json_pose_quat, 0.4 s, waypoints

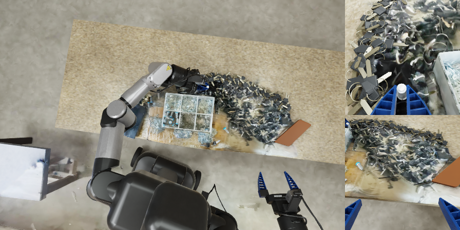R 240 -412 172, 76 31 -57, 37 -93 -2, 102. L 540 -24 31, 14 -83 -55, -99 -16 -1, 12. Camera 271 57 1034, 7 3 -100, 35 -94 0
{"right": {"position": [0.240, -0.412, 0.172], "rotation": [0.096, -0.871, -0.162, -0.453], "gripper": 0.102}, "left": {"position": [0.540, -0.024, 0.031], "rotation": [0.305, 0.668, -0.572, 0.365], "gripper": 0.012}}

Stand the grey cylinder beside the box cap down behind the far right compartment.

{"left": {"position": [0.538, -0.026, 0.029], "rotation": [0.309, 0.668, -0.571, 0.364], "gripper": 0.027}}
